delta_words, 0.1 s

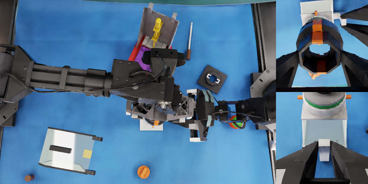R 112 743 90, -87 50 0, 0 0 100, 14. L 56 624 90, 0 100 0, 100 0 -7, 51. Camera 790, 1 97 22, 100 -1 0

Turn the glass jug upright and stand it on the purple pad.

R right 0 tipaway 0 close 14 L left 2 down 12 tipaway 0 close 40
